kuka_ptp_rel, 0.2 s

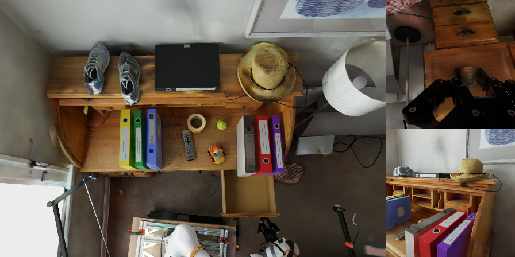R joints -104 63 14 -102 52 131 -145, 152 -507 59, 76 16 -62, -10 99 13, 34. Camera 261 -41 1794, 24 3 -97, 10 -99 0

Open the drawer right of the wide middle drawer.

PTP_REL {A1 0.00, A2 0.14, A3 0.10, A4 0.20, A5 -0.23, A6 -0.16, A7 0.30}
GRIP(0.1)
